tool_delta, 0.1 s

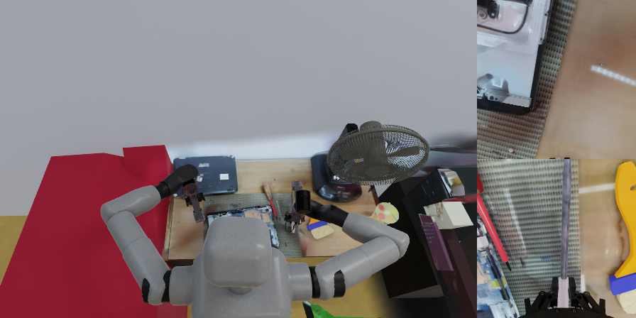R 244 1257 463, 1 100 7, 100 0 -6, 14. L -220 1283 569, 0 100 1, -93 0 -35, 12. Camera 1293, -1 84 54, 100 1 0

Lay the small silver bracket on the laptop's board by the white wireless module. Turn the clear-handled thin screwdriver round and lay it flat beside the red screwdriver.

R508497479502508491486 L518505492500500501488
